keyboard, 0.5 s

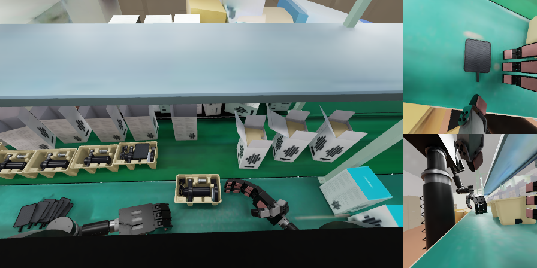R 202 795 208, -59 -75 31, -71 66 26, 117, tips -38 85 166, 67 210 227, 65 235 200, 61 256 169. L -224 895 121, 55 55 -62, -39 -49 -78, 88, tips -28 -96 159, 5 -187 192, -1 -209 165, -1 -228 136. Base. Camera 938, 1 79 61, 100 -1 0

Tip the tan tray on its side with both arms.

L> d8 w2 x1
